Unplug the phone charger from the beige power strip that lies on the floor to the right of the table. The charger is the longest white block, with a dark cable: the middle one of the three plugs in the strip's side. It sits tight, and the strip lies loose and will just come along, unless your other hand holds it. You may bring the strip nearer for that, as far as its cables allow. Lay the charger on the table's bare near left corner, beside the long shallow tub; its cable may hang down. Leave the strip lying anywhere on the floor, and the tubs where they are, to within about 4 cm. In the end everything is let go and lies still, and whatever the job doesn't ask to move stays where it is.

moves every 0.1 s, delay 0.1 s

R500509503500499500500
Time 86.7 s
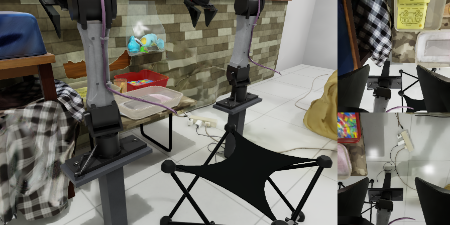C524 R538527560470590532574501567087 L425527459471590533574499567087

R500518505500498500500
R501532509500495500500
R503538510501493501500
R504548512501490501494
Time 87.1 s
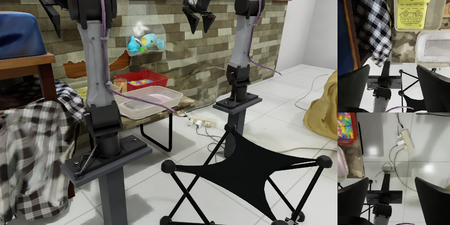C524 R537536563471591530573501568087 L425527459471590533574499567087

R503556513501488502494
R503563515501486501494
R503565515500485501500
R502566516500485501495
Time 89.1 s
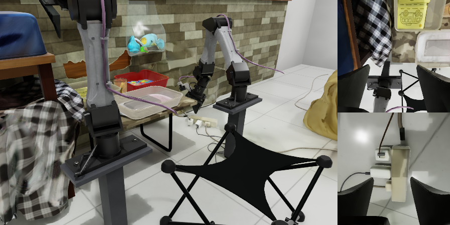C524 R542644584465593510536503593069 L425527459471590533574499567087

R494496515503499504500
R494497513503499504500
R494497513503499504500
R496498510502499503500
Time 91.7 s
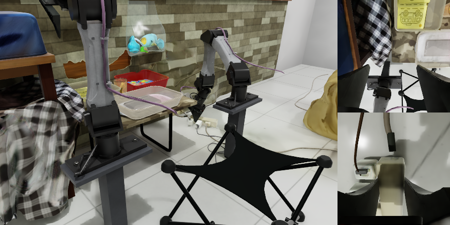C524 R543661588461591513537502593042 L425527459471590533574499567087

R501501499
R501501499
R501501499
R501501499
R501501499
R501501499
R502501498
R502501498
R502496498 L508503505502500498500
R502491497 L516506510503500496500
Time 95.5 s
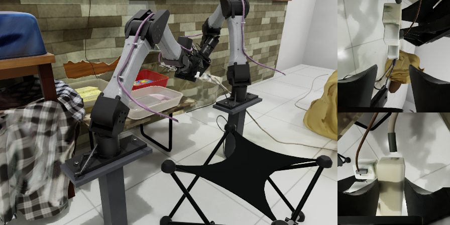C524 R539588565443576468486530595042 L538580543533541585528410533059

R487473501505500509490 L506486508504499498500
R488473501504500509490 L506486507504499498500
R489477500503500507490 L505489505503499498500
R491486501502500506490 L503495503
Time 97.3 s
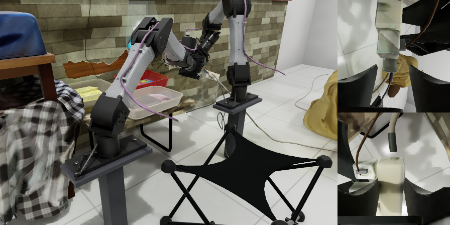C524 R536581565438573471484525596042 L543579552533537587529408528059

L502506506500501503500
L500507503499501503486
L499508500499501503486
L498507499498501503460
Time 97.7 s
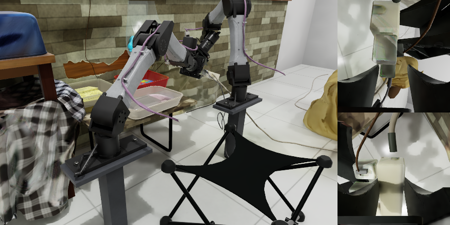C524 R536581565438573471484525596042 L544579554533536587530408527049

L498506499499501503460
L499502500500501502469
L499500500500501502475
L499500500500501501475
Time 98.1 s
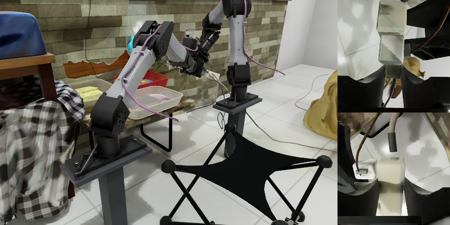C524 R536581566438573471484524596042 L544581554533538587531409528026

L499500500500501501475
hold
hold
hold
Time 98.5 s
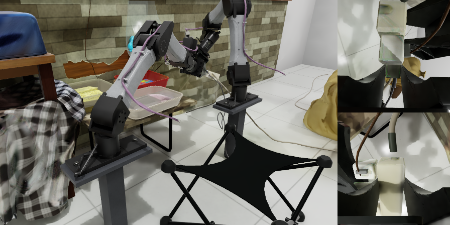C524 R536581566438573471484524596042 L544581554533538587532409528026

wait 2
L502498491
L503497483
L502495474
L504492465
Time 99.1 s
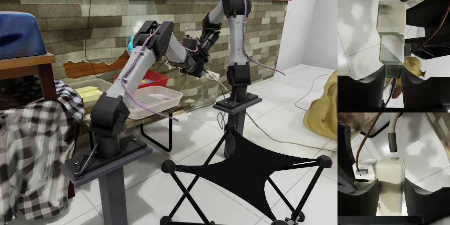C524 R535581565438573470483525595041 L544581553533537587532409527026

R502501502 L508491459
R505503506 L512492456
R507505511506499499490 L516494454497503500490
R509506516509498499490 L518494453497504499490
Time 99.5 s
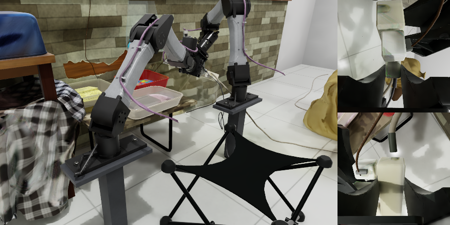C524 R533579561437569465484533593041 L542579547529536589532409526026

R510505514508498499490 L517494463497504498490
R506502506503498498490 L506486480499501497490
R503501504 L498479493501499495490
R502500503 L495477496502498495490
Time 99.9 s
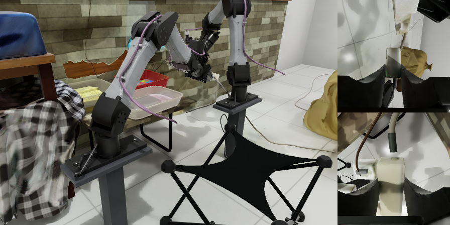C524 R535581565438572470483525595041 L549583536533541585537411528026

L495479496502498495490
L494480496501498496490
L496480498502498496490
L497485500502498497490
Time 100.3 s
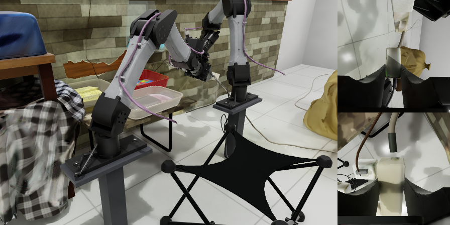C524 R536581565438573470482524596041 L548580535534540585535411528026

L497495500
R500502499 L497504500
R499502499 L498506500
R499502499 L498503501
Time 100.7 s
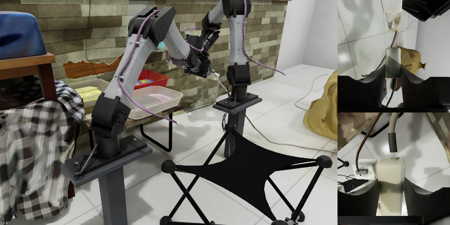C524 R536580565438573470483524596041 L548576535534538586533409527026

R500502499 L499502502
R499502499 L499502501
L499502501
L500502501
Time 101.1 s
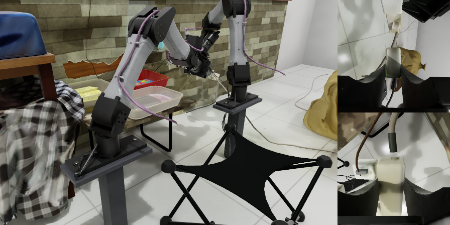C524 R536581565438573470483524595041 L547576535533538586533409527026

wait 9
R502505503501502500490 L493501494498499502490
R503510506501503499490 L485500488497498505490
R506518508501505497490 L470499475495496510490
R510526508500507495490 L459490467495494513490
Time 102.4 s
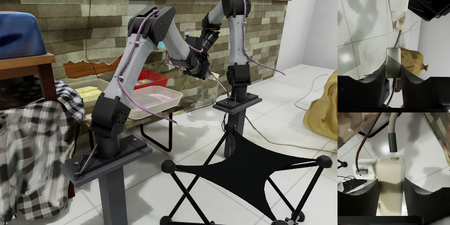C524 R535582567438573472484522596041 L545580533531542585535412531026

R514535509500509493490 L448478460496492516490
R517541509499511491490 L441474456497491519490
R518548510499513489490 L435479453496490521490
R519552510499514488490 L432485451495490523490
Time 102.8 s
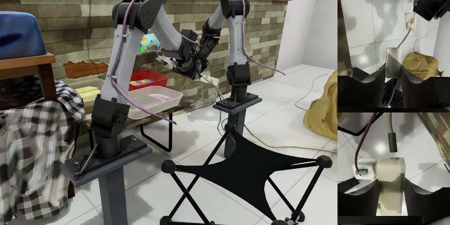C524 R537592573439577481492518598041 L529576518517554583546422542026

R518555509499515488490 L430491450494490524490
R518557507499516487490 L430492450493489525490
R518558505499516487490 L429493451493489525490
R517558504499516487490 L429494452494489524490
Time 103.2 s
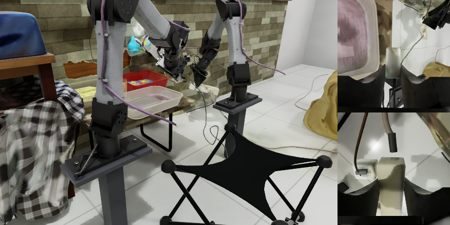C524 R539609580444582493506512599041 L508573501494564577558439554026

R516559502499516487490 L427497451494489525490
R516559501499515487490 L426500450493489525490
R516559499499515487490 L426501450492490526490
R515560498499514486490 L426502451491490526490
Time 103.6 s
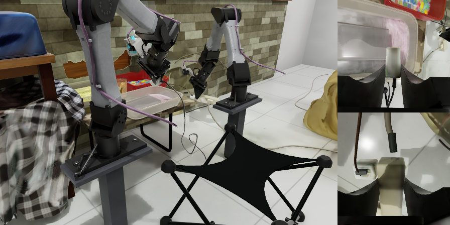C524 R542627586450587506522507597041 L486572484471566569563459566026

R515556496498512487490 L426503451491490527490
R515552495498511488490 L426505450491490527490
R514544498499508491490 L430514452491491526490
R511536502501506492490 L434522454490491525490
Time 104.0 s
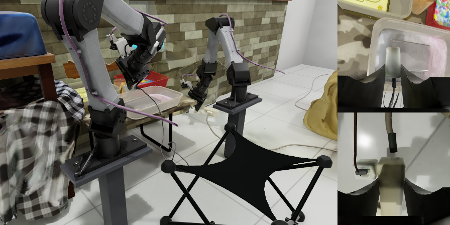C524 R544645585458590509533505594041 L464573469449563559562480576026

R508528506502504494490 L448533463491494521490
R507523508503503495490 L460538472492496516490
R506518507502502495490 L473538479493499512490
R506516505502501495490 L480537483493500510490
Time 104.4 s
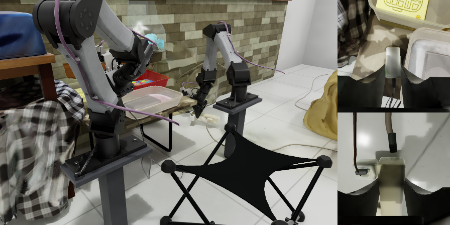C524 R545655585461592511537505593041 L449583460436556552558492581026

R506514504502501496490 L487533486493500508490
R505512504502501496490 L489531486492500507490
R505510504502501496490 L491524488493500506490
R505508504502500496490 L491519489494500505490
